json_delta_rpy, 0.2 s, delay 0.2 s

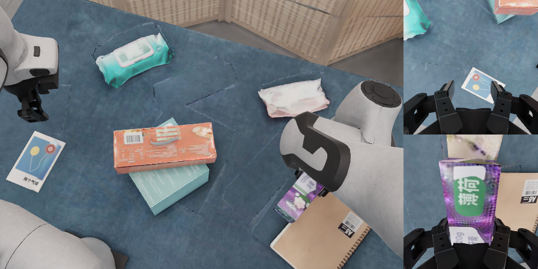R 367 -173 97, -23 4 -97, -35 -93 4, 55. L 276 432 228, 0 0 -100, -88 -48 -1, 55. Camera 42 -29 1006, 35 14 -93, 37 -93 0

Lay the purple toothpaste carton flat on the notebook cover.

{"right": {"position": {"x": -12.6, "y": -15.3, "z": -3.6}, "rotation": {"roll": -0.1, "pitch": 0.0, "yaw": 0.2}}, "left": {"grip": 0.66}}
